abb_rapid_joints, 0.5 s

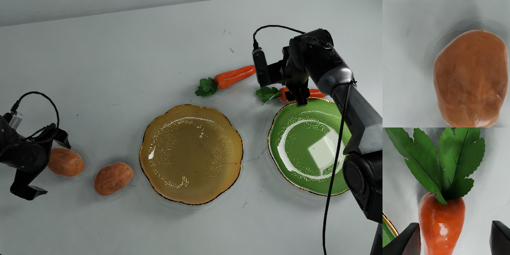R joints 3 129 -107 -9 64 -83, 487 -305 51, 14 -16 -98, 99 1 14, 52. L joints 2 110 -81 -8 64 -53, 375 279 67, 1 -10 -99, 85 -52 6, 101. Camera 155 3 750, 35 -6 -93, -17 -99 0
T_ROB_R: MoveAbsJ [3.4,129.0,-107.3,-9.5,63.9,-83.1], vmax, fine, tool0;
T_ROB_R: g_MoveTo 51.6;
T_ROB_L: MoveAbsJ [2.3,110.1,-80.5,-7.7,63.5,-53.3], vmax, fine, tool0;
T_ROB_L: g_MoveTo 101.0;

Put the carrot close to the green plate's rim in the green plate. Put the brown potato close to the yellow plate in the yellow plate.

T_ROB_R: MoveAbsJ [3.8,134.1,-110.9,-10.6,65.5,-82.5], vmax, fine, tool0;
T_ROB_R: g_MoveTo 50.7;
T_ROB_L: MoveAbsJ [0.6,116.4,-81.9,-8.5,58.7,-52.8], vmax, fine, tool0;
